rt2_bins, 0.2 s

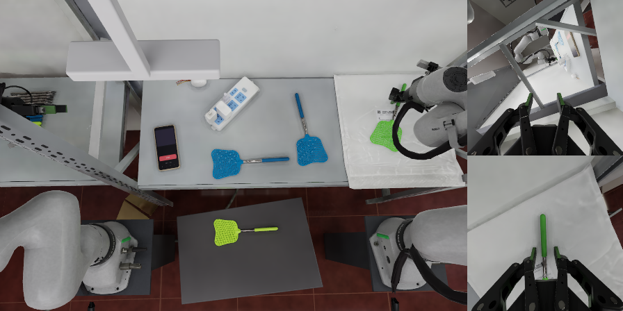R 475 -541 301, 23 -9 -97, -40 -92 -1, 45. L 393 583 480, -1 -100 0, 42 -1 -91, 59. Camera 19 66 1364, 25 0 -97, -2 -100 0

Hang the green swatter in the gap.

0 128 128 128 128 128 128 128 128 128 128 128 128 128 91
